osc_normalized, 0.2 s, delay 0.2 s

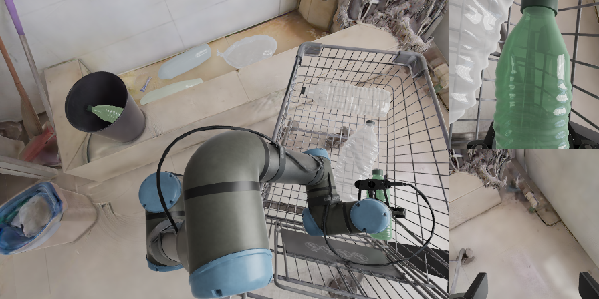R 373 -529 845, 48 0 -88, 3 -100 1, 88. L 112 -172 445, 20 -42 -88, 16 -88 46, 63. Camera -16 198 1360, 23 17 -96, 24 -96 -11

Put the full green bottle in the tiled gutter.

[0.000, 0.000, 0.000, 0.000, 0.000, 0.000, -1.00, 0.129, 0.111, 0.239, 0.058, 0.062, 0.052, 0.47]
